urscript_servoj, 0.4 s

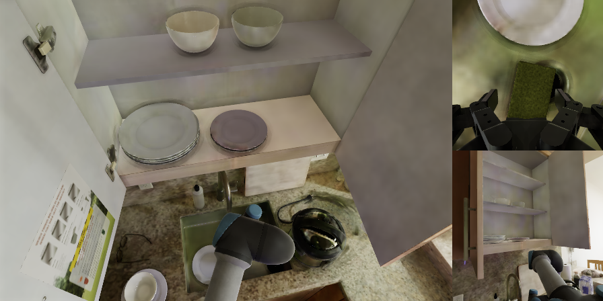R joints -213 -11 76 -146 -79 -155, 635 -187 88, -3 26 -96, 86 50 11, 75. Camera 147 5 1455, 63 -16 -76, -24 -97 0
servoj([-3.7122, -0.1843, 1.3351, -2.5481, -1.3706, -2.7012])
rq_move(30)

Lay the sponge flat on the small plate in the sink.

servoj([-3.6946, -0.1738, 1.3135, -2.5585, -1.4064, -2.5988])
rq_move(1)
